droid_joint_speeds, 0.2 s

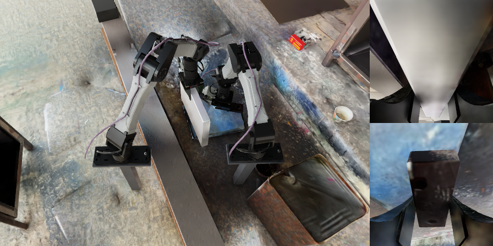R joints 9 159 84 -13 3 -66, 386 -234 138, 5 -5 -100, 96 -26 6, 47. L joints -37 136 99 -56 5 -54, 301 -33 351, -9 -5 -99, 30 -95 2, 33. Camera -387 54 1296, 50 -4 -86, -3 -100 3

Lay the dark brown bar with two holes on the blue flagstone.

[0.01, 0.01, 0.02, -0.02, 0.01, 0.01, 0.96, 0.00, 0.00, 0.00, 0.00, 0.00, 0.00, 1.00]
